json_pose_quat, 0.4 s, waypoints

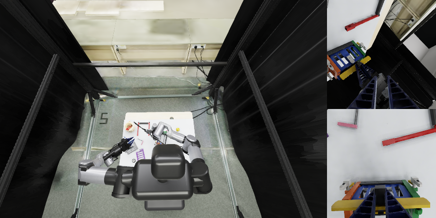R 351 66 117, 5 25 -97, 98 -22 -1, 16. L 311 272 190, 67 -63 -38, 69 34 64, 19. Camera 40 -1 1440, 42 -1 -91, -2 -100 1
{"right": {"position": [0.351, 0.066, 0.117], "rotation": [0.082, -0.775, -0.619, -0.097], "gripper": 0.016}, "left": {"position": [0.311, 0.272, 0.190], "rotation": [0.555, 0.574, 0.602, 0.005], "gripper": 0.019}}

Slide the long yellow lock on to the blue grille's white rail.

{"right": {"position": [0.350, 0.068, 0.110], "rotation": [0.083, -0.774, -0.620, -0.097], "gripper": 0.000}, "left": {"rotation": [0.555, 0.573, 0.603, 0.004]}}
